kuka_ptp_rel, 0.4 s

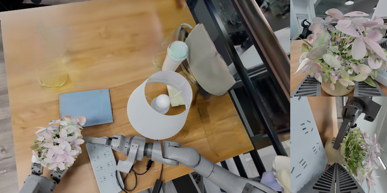R joints -61 8 -43 -64 -81 20 11, 545 372 59, 44 86 -26, 11 23 97, 0. L joints 96 66 8 -60 -61 -18 -54, 539 480 48, 80 -51 -33, -53 -85 0, 105. Camera 408 293 878, 29 -23 -93, -29 -95 14

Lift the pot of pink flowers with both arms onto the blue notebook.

R: PTP_REL {A1 1.53, A2 1.93, A3 -0.68, A4 3.58, A5 -0.32, A6 -0.80, A7 -1.36}
L: PTP_REL {A1 -0.11, A2 0.01, A3 0.04, A4 0.06, A5 0.03, A6 0.09, A7 -0.04}
L: GRIP(65.7)
